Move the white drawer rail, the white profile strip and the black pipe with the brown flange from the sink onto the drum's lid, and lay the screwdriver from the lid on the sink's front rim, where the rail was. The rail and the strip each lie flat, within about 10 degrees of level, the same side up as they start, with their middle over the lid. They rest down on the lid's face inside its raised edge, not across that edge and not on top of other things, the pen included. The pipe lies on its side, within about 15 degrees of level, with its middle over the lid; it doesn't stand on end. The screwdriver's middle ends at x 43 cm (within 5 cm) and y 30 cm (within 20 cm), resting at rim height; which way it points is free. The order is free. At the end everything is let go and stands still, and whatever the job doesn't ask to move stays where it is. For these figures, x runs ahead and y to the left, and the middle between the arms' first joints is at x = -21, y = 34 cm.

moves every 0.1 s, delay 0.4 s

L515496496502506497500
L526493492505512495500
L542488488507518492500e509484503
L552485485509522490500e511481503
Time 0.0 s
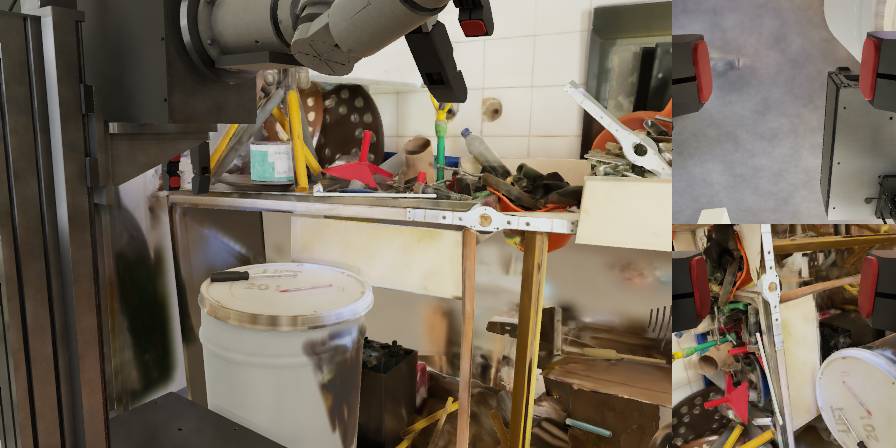C511 R546480458545563563461578451106e522466359 L394550635499600497576498436106e346485637

L556483485510524489500
L557484485510524489500
L557484484509524489500
L557484484510524489500
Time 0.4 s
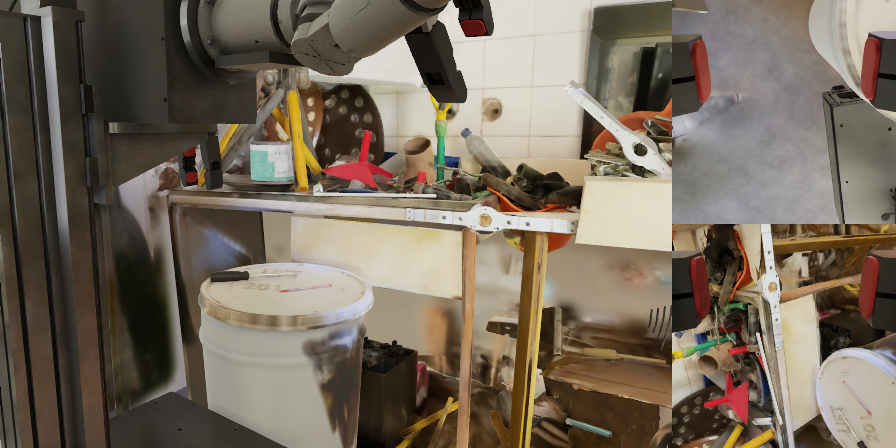C511 R546480458545563563461578451106e522466359 L409545632510599505562498422106e351482637

L558486486509522486500e462434508
L558487488507520484500e469459504
L559490490504519484500
L533498495501510491500
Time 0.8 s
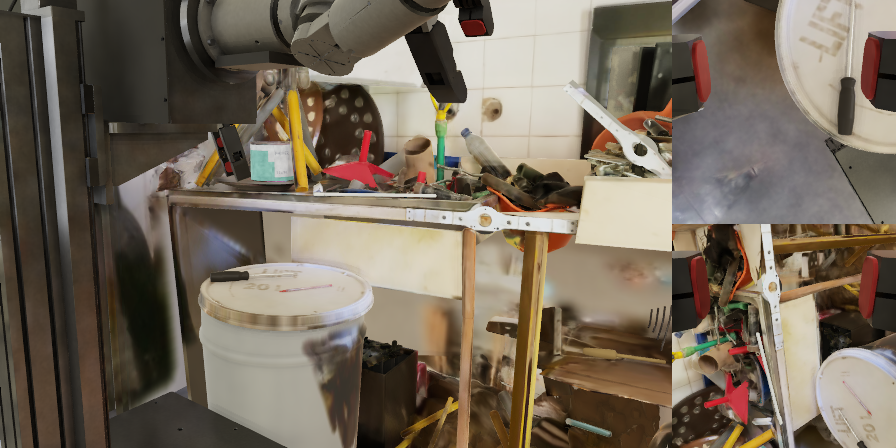C511 R546480458545563563461578451106e522466359 L435537625530595512529503404106e355475637

L505502500
L497504501
L497505501
L497504502
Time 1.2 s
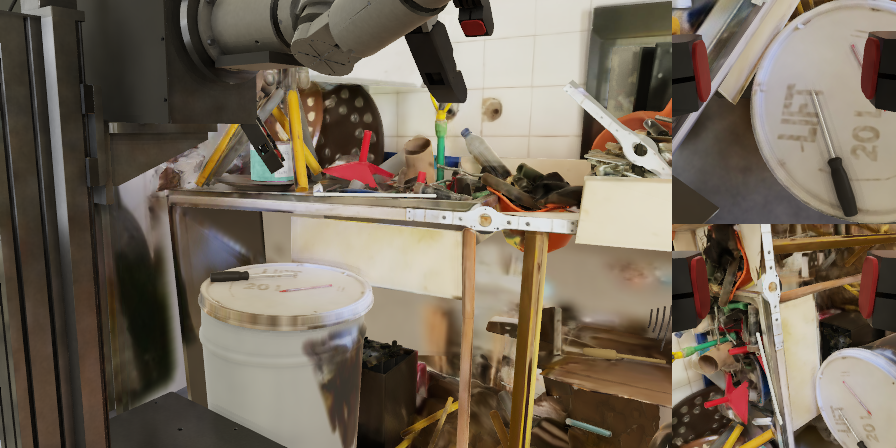C511 R546480458545563563461578451106e522466359 L460530619553585507501508400106e344460639

L497504502
L498503500
L499502501
hold
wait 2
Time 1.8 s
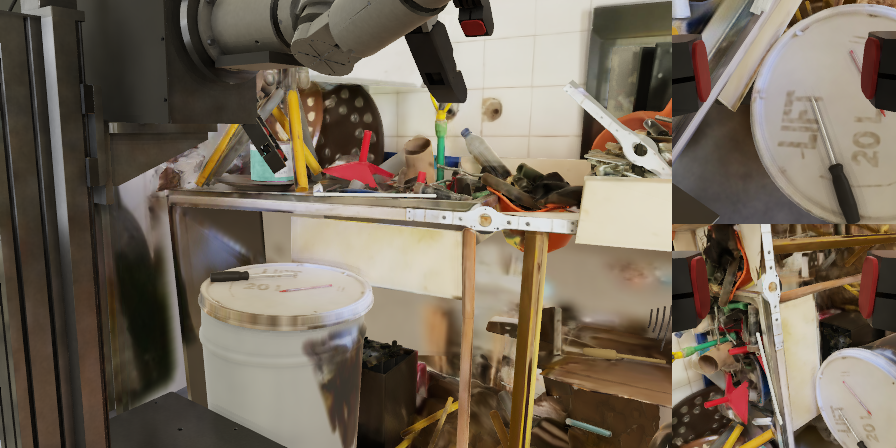C511 R546480458545563563461578451106e522466359 L461530619553584507501508400106e343460639

hold
L541497492500510485500
L581494485499520470500
L580497487495517469500
L566503490491512474500e493573491
L563503491490511476500e509573486
L563505491490511477500
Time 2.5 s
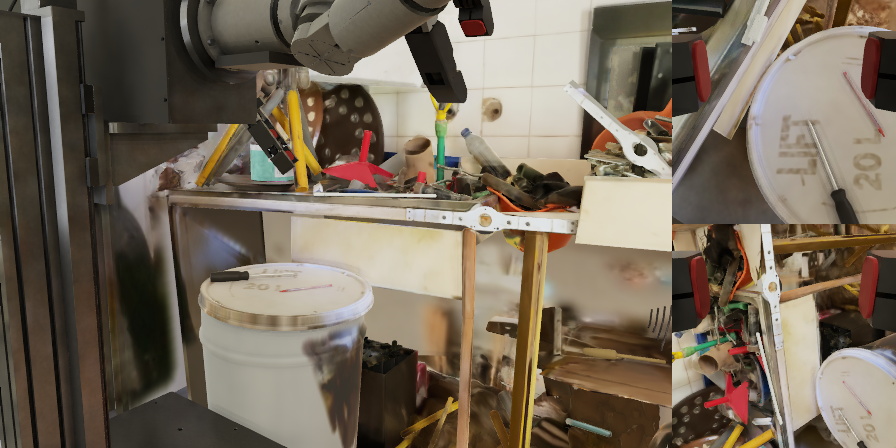C511 R546480458545563563461578451106e522466359 L472530617565576500491508401106e340465639

L561505491490509481500
L561507497490507485500e560553468
L545506497493505491500e552536472
L527506495496503495500
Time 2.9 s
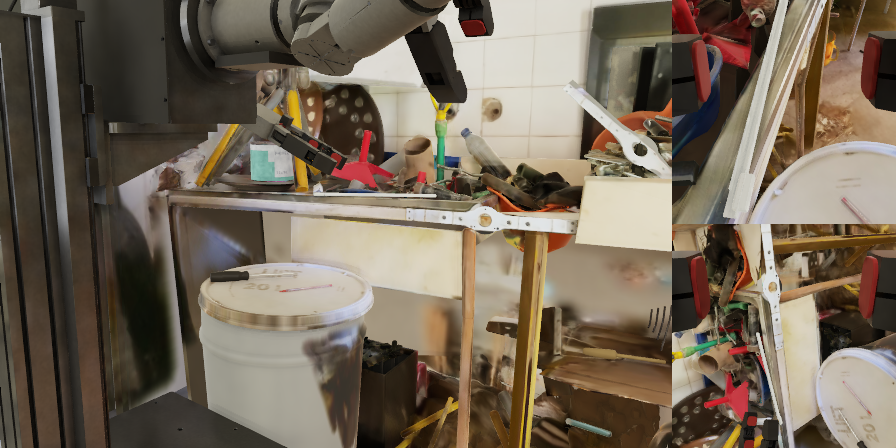C511 R546480458545563563461578451106e522466359 L501531614587545479474505404106e338492635

L514510497
L506511499
L503510499
L501508499
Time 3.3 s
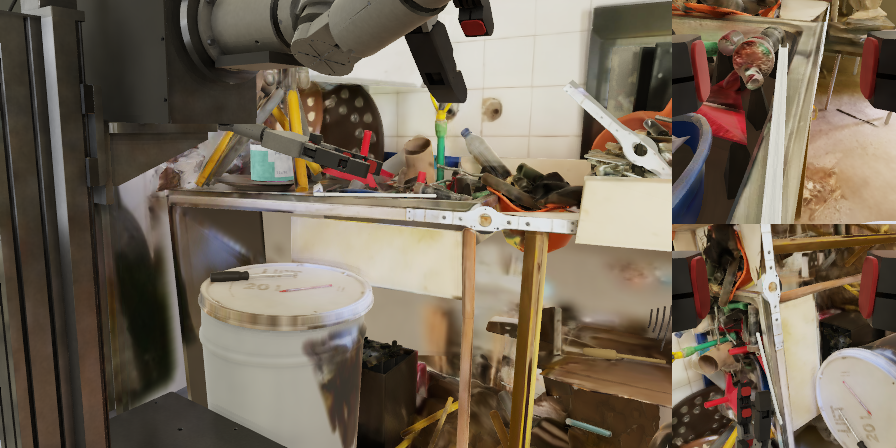C511 R546480458545563563461578451106e522466359 L523534613591525467465501406106e357509625

L500506500
L500506500
L500503499
L500501500
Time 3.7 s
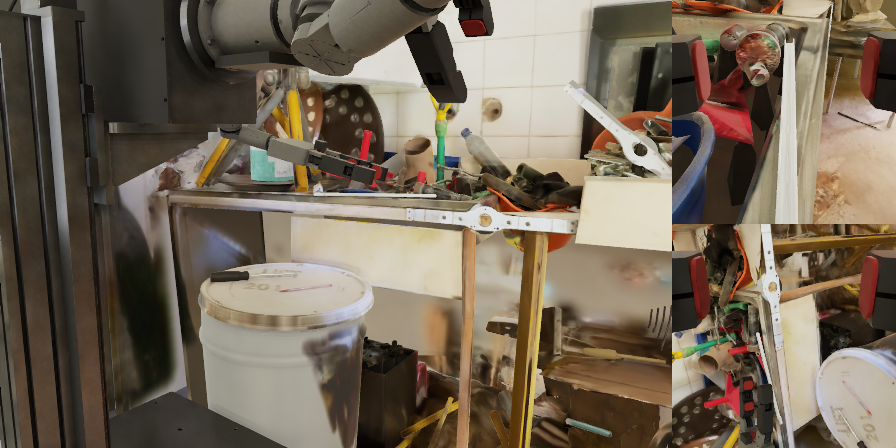C511 R546480458545563563461578451106e522466359 L526538614591524467465502406106e362512622

hold
hold
hold
hold
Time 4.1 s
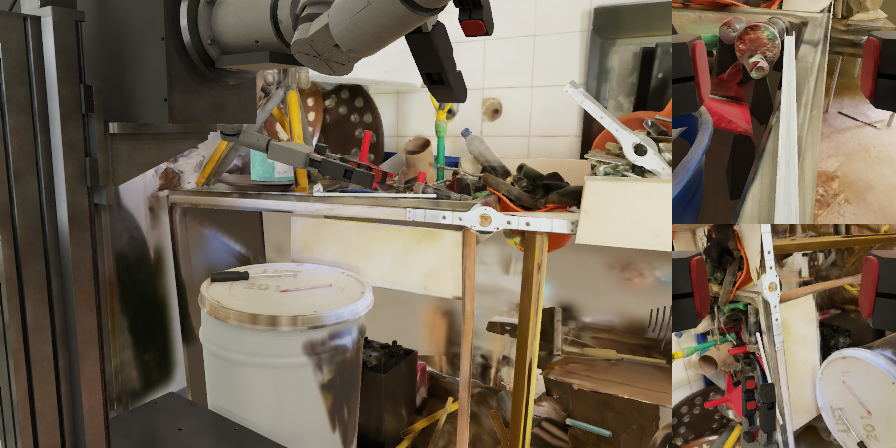C511 R546480458545563563461578451106e522466359 L526540614591524467465502406106e362513622

L502504496499501500488
L505508492498501501488
L504508494499501501493
L502508498500500500495
L501506499500500500492
L501505500500500500487
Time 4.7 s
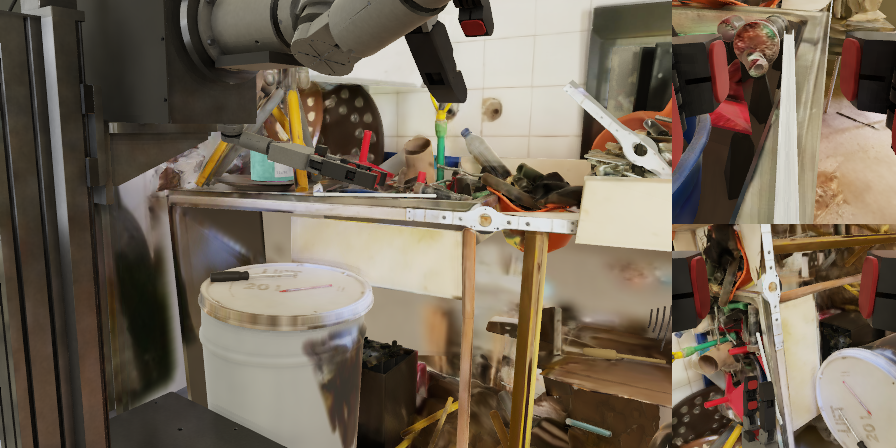C511 R546480458545563563461578451106e522466359 L526541613591524466465501406088e363513621

L501503500500500500506
L500503500500500500490
L500503500500500500487
L500502500
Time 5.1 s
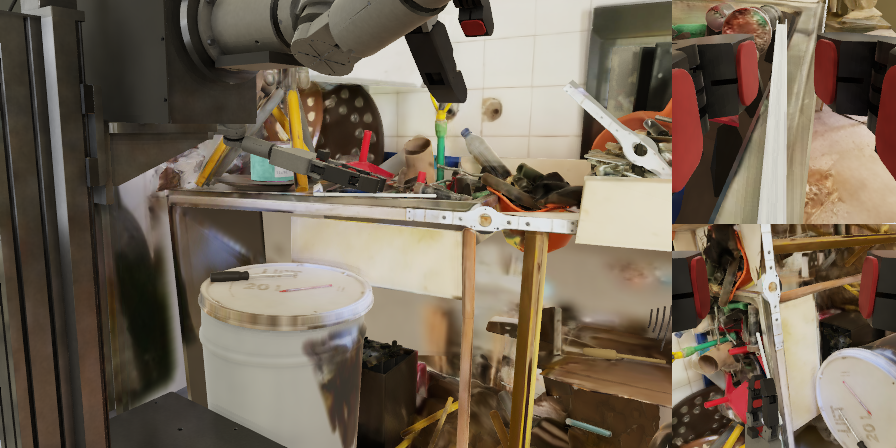C511 R546480458545563563461578451106e522466359 L527544612590524465464500407061e365513620

L500501500500500500512
L500502500500500500489
L500502500500500500489
L500501500500500500494
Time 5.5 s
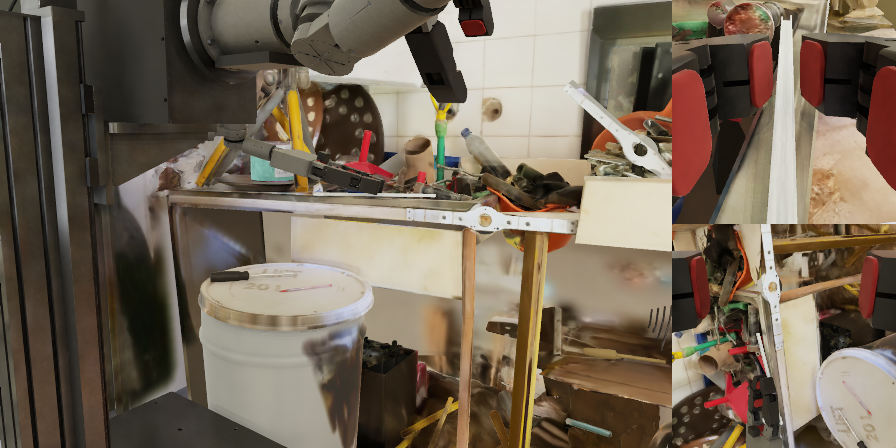C511 R546480458545563563461578451106e522466359 L527545612591524465464500407041e365514619

L501499499500500500495
L503499499
L506497498
L509495496500500500507
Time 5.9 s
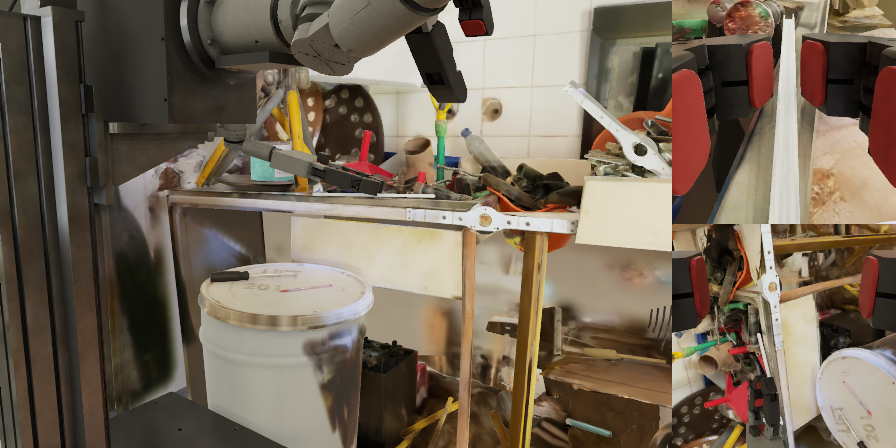C511 R546480458545563563461578451106e522466359 L527546612591524465464500407025e366514619

L512494495500500500495
L514495494500500500494
L512492494
L509490493
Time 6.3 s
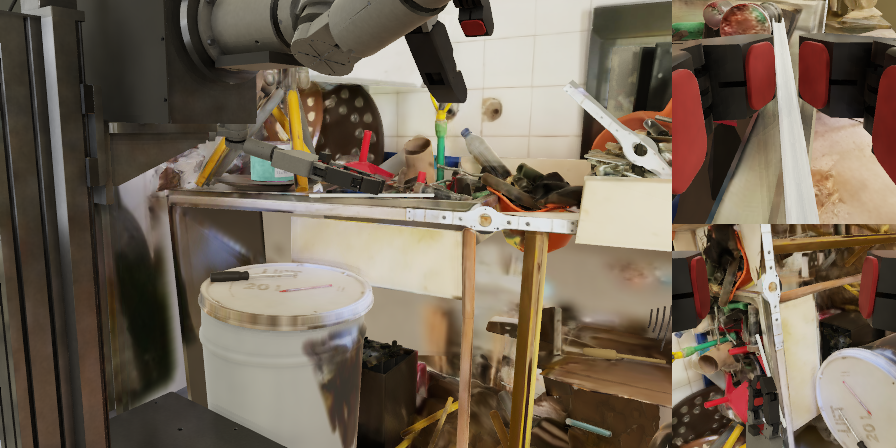C511 R546480458545563563461578451106e522466359 L529545611591524465464500407011e367513619

L502488494
L496486495
L497492497
hold
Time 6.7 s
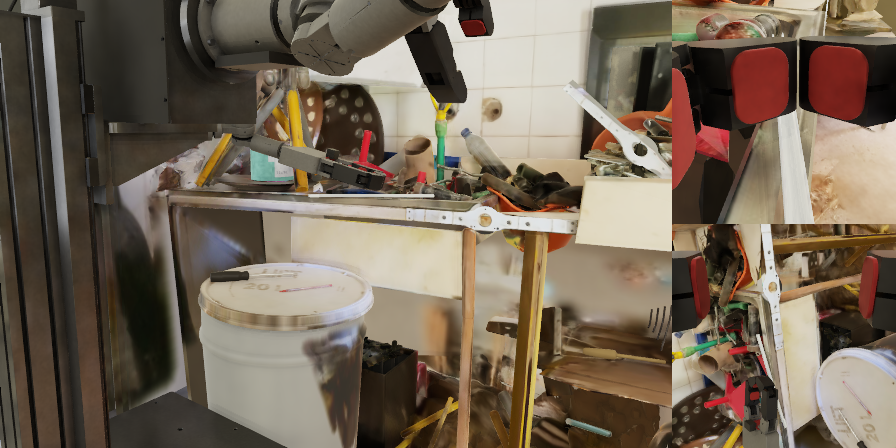C511 R546480458545563563461578451106e522466359 L534543608590524465464500407001e370512619

hold
hold
hold
L490498507501498500540
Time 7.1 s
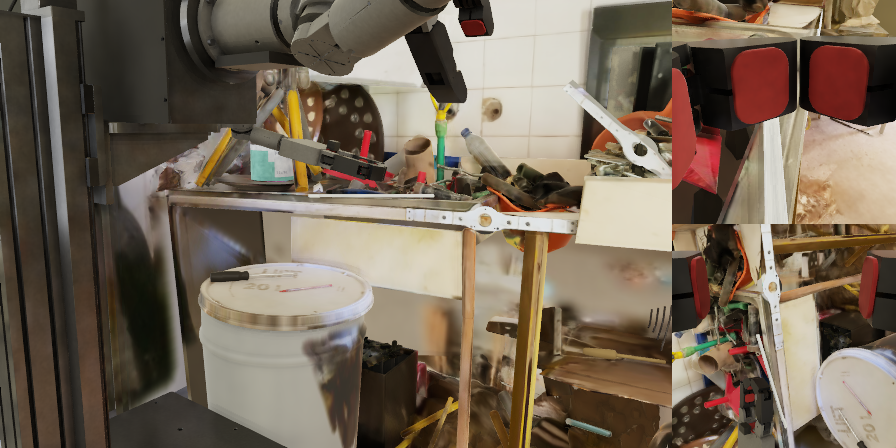C511 R546480458545563563461578451106e522466359 L534537606590524465464500407001e368511620

L480496514501496501540
L480500515501496501540
L484502512501497501540
L491507506500499501540
L497511503500500500531
L499510501500500500539
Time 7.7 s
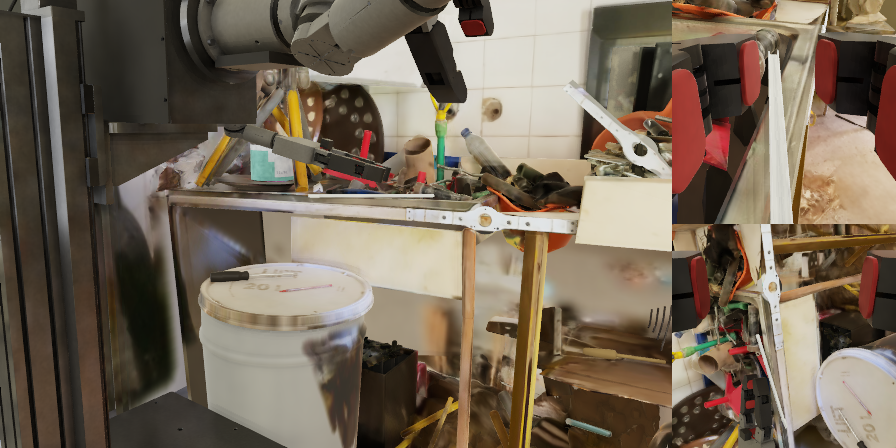C511 R546480458545563563461578451106e522466359 L529536609591525468467501406043e363511623

L500507499500500500506
L500506500
L500505500
L500503500
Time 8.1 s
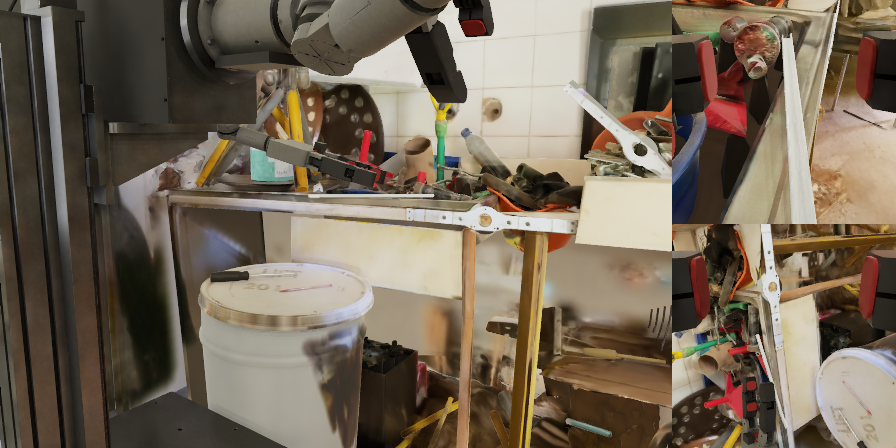C511 R546480458545563563461578451106e522466359 L525540613592526470469501405104e358512623

hold
hold
hold
L502503496500500500494
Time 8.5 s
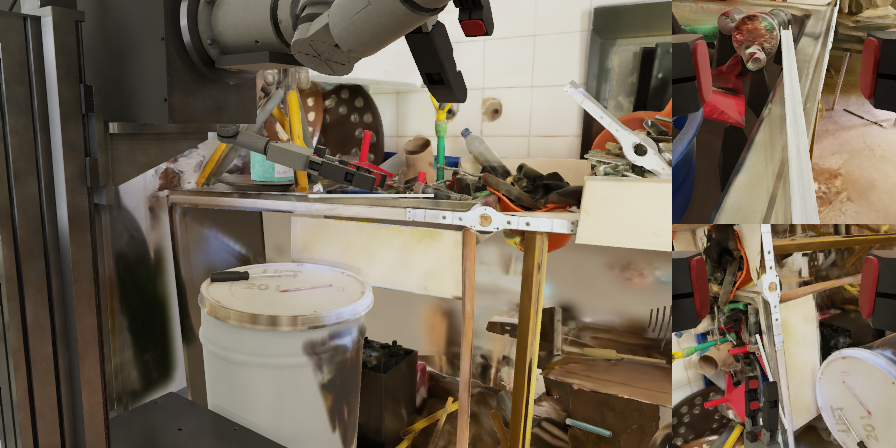C511 R546480458545563563461578451106e522466359 L525542613592526470469501405106e358513622

L504505492500501500494
L504505495500501500495
L503505498
L502505499499500500491
L501504499499500500491
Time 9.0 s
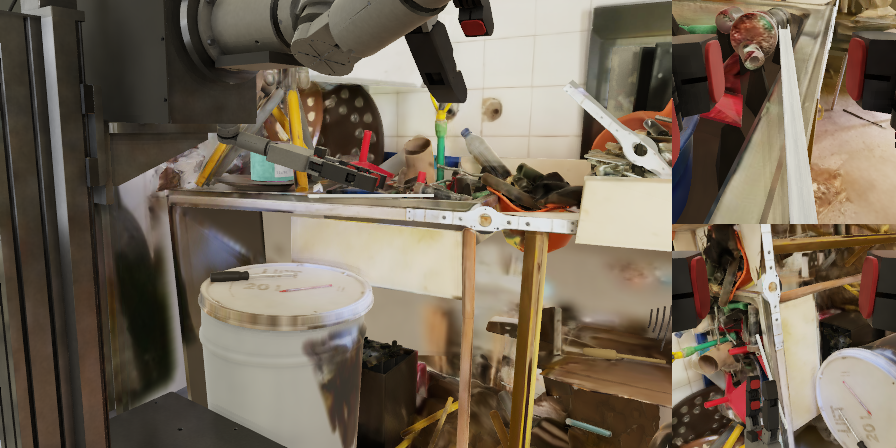C511 R546480458545563563461578451106e522466359 L526543612592526470469501405094e359514622

L500503500500500500506
L500502500500500500490
L500502500500500500489
hold
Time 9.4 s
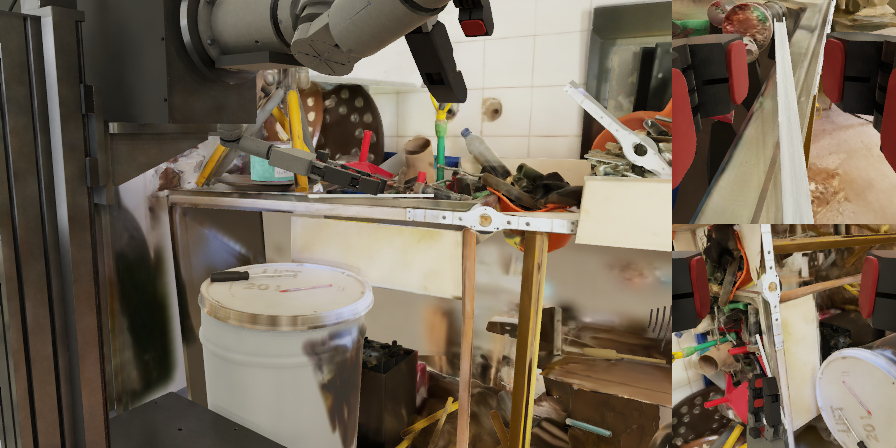C511 R546480458545563563461578451106e522466359 L527545610592526469468500405073e361515621

L500501500500500500506
L500502499500500500486
L500502500500500500495
L500502500500500500505
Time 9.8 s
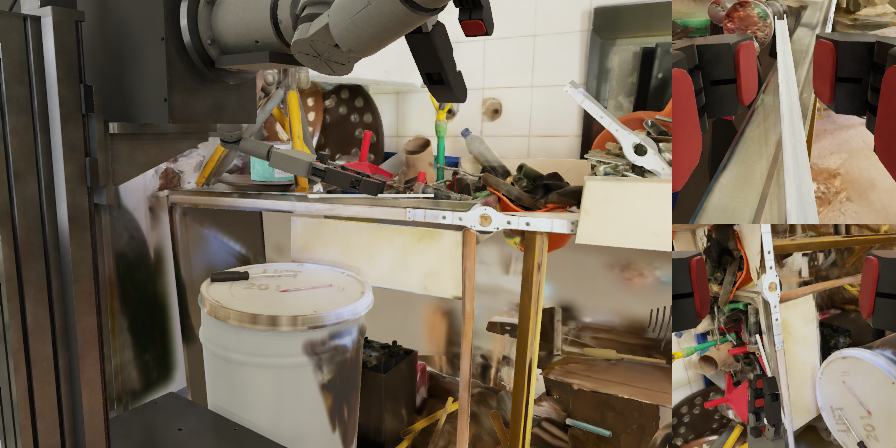C511 R546480458545563563461578451106e522466359 L527546611592525470468501405057e361515620

L500501500500500500495
L500501500500500500489
L501501500500500500492
L502500499500500500493
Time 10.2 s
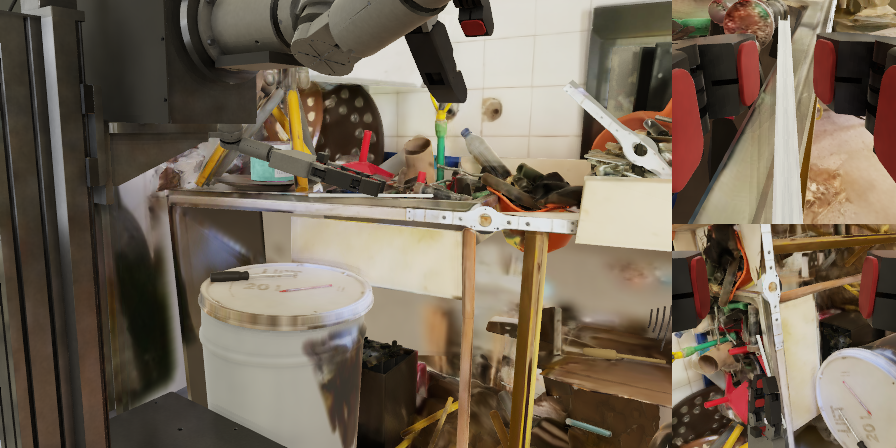C511 R546480458545563563461578451106e522466359 L527546611592525470468501405045e361516620

L505499498
L507500498
L509499497500500500487
L511498497500500500481
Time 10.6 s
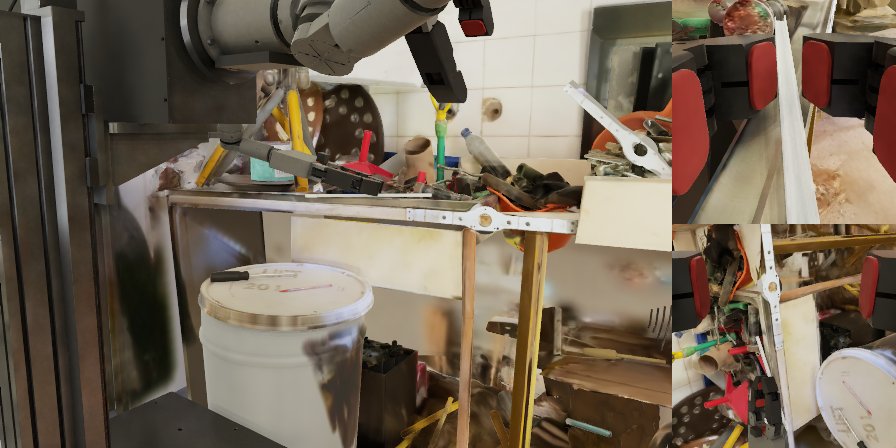C511 R546480458545563563461578451106e522466359 L527546611592525469468501405016e361516620

L507500498
L502499499
hold
hold
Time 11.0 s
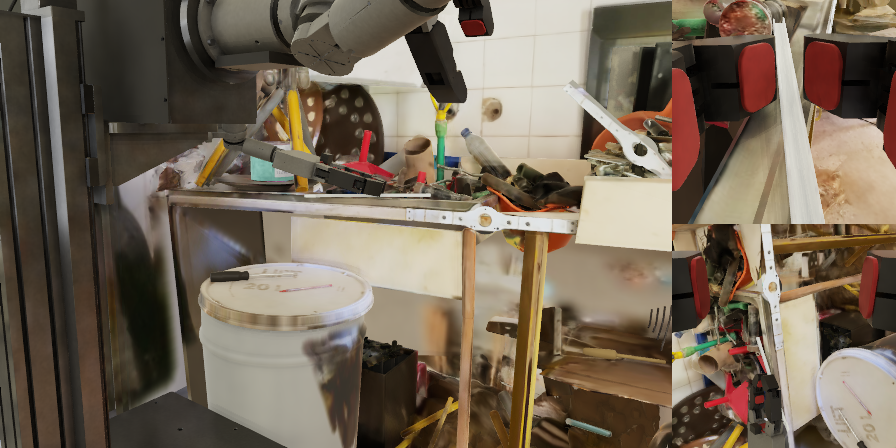C511 R546480458545563563461578451106e522466359 L530546609592525469468500405005e364515619

L500498501
L500495500
L500491499
L499487499
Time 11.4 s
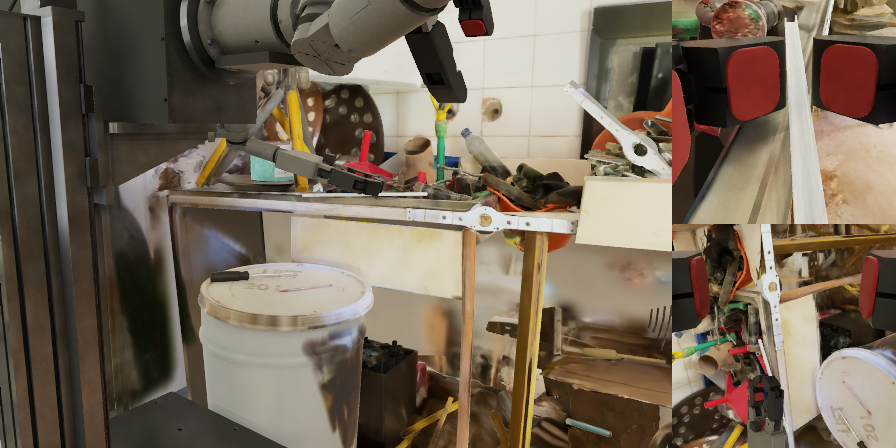C511 R546480458545563563461578451106e522466359 L531547608591526469467500405002e365515619

L497485498
L495485497
L497492498
hold
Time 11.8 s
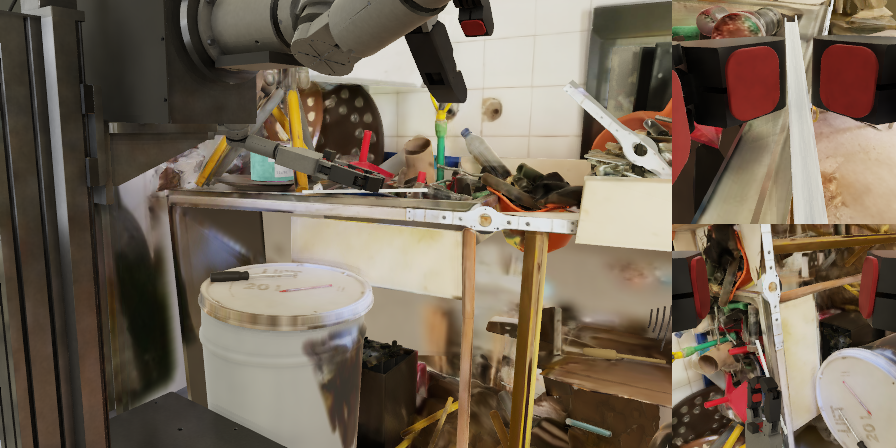C511 R546480458545563563461578451106e522466359 L531543608591525469468500405002e365514620

hold
hold
hold
L490498491
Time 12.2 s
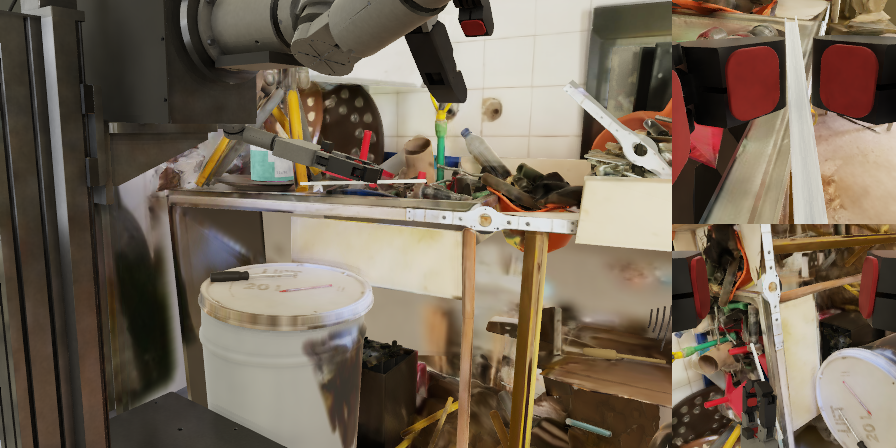C511 R546480458545563563461578451106e522466359 L530538606592525469467500405002e362512623

L479495482
L463500476501503500499
L450507473501505501499
L446518476501503502499
L446527481e449516489
L454541489500495501499e447525478
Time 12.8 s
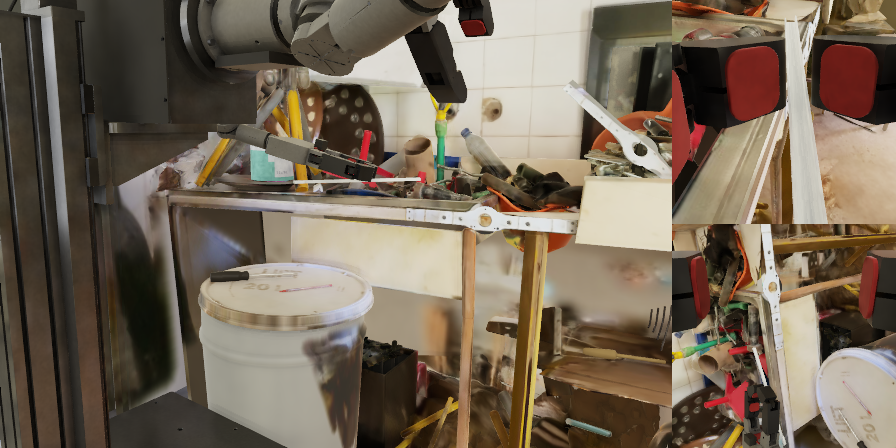C511 R546480458545563563461578451106e522466359 L524537601591525468467500406002e354512624

L462554497500489501499
L470558502500485500499
L473561504500483500499
L475559506501480501499
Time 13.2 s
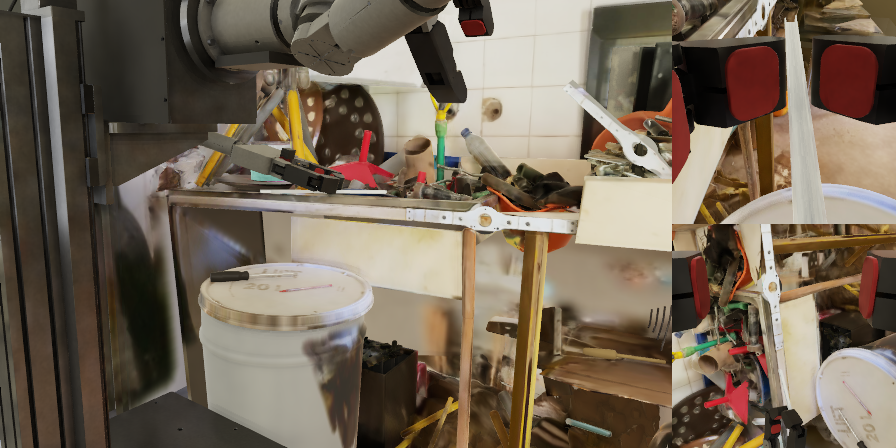C511 R546480458545563563461578451106e522466359 L502545592590527466465501406002e334517621

L476554506500477502499
L478544505499476503499
L482532507499476503499
L485526508498476503499
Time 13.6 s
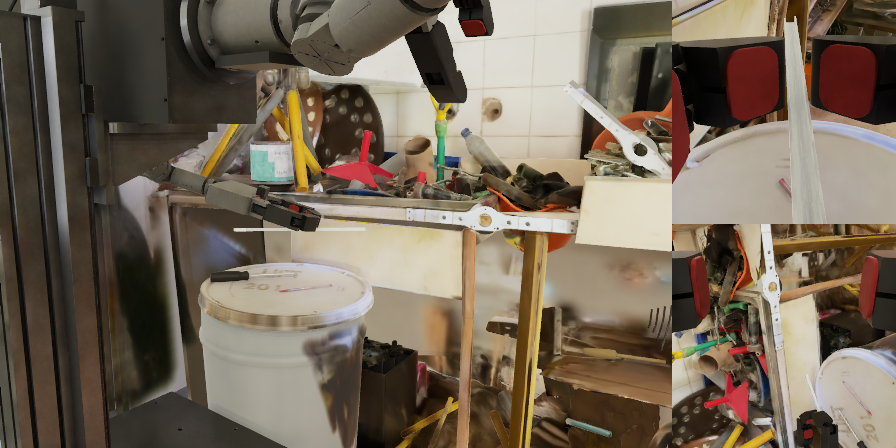C511 R546480458545563563461578451106e522466359 L489570593595527488487501401002e317534594

L488520508499476503499
L491522507499482503499
L493525505499487502499e528481466
L496521503500493501499
